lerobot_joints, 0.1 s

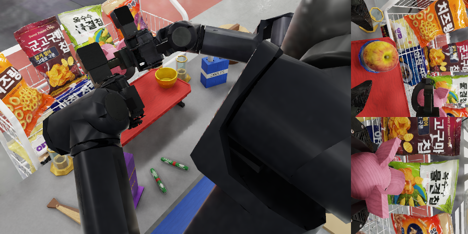R joints -38 -10 35 -76 -55 35 -51, 678 -112 125, 80 -13 -58, -15 -99 1, 83. L joints -17 29 -20 -122 79 66 54, 494 106 169, 68 -20 -70, -29 -96 0, 94. Camera -13 426 726, 44 -55 -71, -78 -62 0
{"right_j1.pos": -37.6, "right_j2.pos": -10.1, "right_j3.pos": 35.2, "right_j4.pos": -76.4, "right_j5.pos": -54.9, "right_j6.pos": 34.8, "right_j7.pos": -50.7, "right_grip.pos": 89, "left_j1.pos": -17.5, "left_j2.pos": 29.5, "left_j3.pos": -20.3, "left_j4.pos": -122.5, "left_j5.pos": 79.4, "left_j6.pos": 66.4, "left_j7.pos": 54.2, "left_grip.pos": 100}

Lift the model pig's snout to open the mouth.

{"right_j1.pos": -37.7, "right_j2.pos": -10.1, "right_j3.pos": 35.1, "right_j4.pos": -76.7, "right_j5.pos": -54.8, "right_j6.pos": 34.4, "right_j7.pos": -50.5, "right_grip.pos": 45, "left_j1.pos": -17.5, "left_j2.pos": 29.5, "left_j3.pos": -20.3, "left_j4.pos": -122.5, "left_j5.pos": 79.4, "left_j6.pos": 66.4, "left_j7.pos": 54.2, "left_grip.pos": 100}
